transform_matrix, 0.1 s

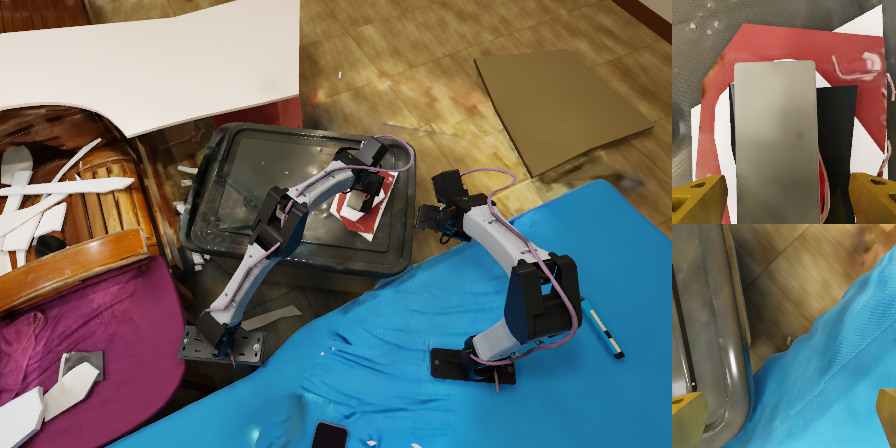R 339 -231 138, 34 -8 -94, -19 -98 1, 87. L 503 -20 77, 46 -14 -88, -28 -96 0, 62. Camera -141 21 1029, 46 3 -89, 8 -100 1
right matrix: 0.921 -0.188 0.340 0.339 -0.172 -0.982 -0.076 -0.231 0.348 0.011 -0.937 0.138; gripper: 0.087
left matrix: 0.843 -0.280 0.459 0.503 -0.245 -0.960 -0.136 -0.020 0.479 0.002 -0.878 0.077; gripper: 0.062

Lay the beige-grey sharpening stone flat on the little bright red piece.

right matrix: 0.921 -0.188 0.340 0.339 -0.173 -0.982 -0.075 -0.231 0.348 0.011 -0.937 0.138; gripper: 0.088
left matrix: 0.840 -0.280 0.465 0.497 -0.241 -0.960 -0.142 -0.016 0.486 0.007 -0.874 0.111; gripper: 0.064
